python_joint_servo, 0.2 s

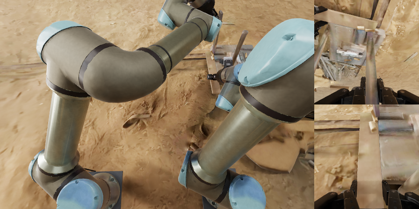R joints 63 -65 133 -186 -77 157, 559 -322 55, 50 -1 -87, -1 -100 1, 45. L joints 53 -47 63 -145 -117 30, 719 -280 297, 18 -69 -70, 97 25 1, 22. Camera 72 23 809, 40 -2 -92, -2 -100 1
right.servo_j([1.097, -1.128, 2.328, -3.250, -1.349, 2.740])
right.gripper.move(0.045)
left.servo_j([0.923, -0.816, 1.099, -2.533, -2.042, 0.523])
left.gripper.move(0.022)

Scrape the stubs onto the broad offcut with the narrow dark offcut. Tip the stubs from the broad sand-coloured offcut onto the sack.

right.gripper.move(0.005)
left.servo_j([0.919, -0.820, 1.083, -2.514, -2.031, 0.506])
left.gripper.move(0.000)
